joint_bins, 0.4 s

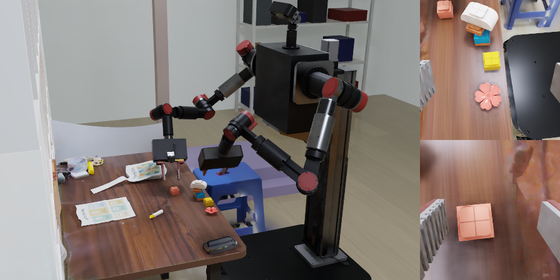R joints 142 -81 -121 -60 58 84 -62, 468 -99 72, 11 55 -83, 99 -10 6, 54. L joints -117 -70 129 -114 -65 86 38, 369 140 183, -7 -68 -73, -100 10 0, 69. Camera 946 1676 904, -32 -88 -34, -94 34 0

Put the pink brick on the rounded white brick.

131 115 138 155 114 141 98 194 128 128 128 128 128 128 128 250
